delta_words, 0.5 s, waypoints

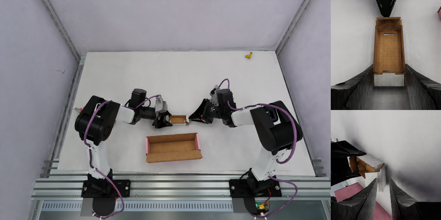R 94 919 487, -72 56 41, 60 80 -5, 18. L -11 928 479, 95 31 -1, -1 0 -100, 45. Camera 946, -3 87 50, 100 4 0

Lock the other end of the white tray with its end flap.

R left 10 up 1 near 8 tipaway 1 ccw 2 tipleft 1 open 1 L right 0 close 10
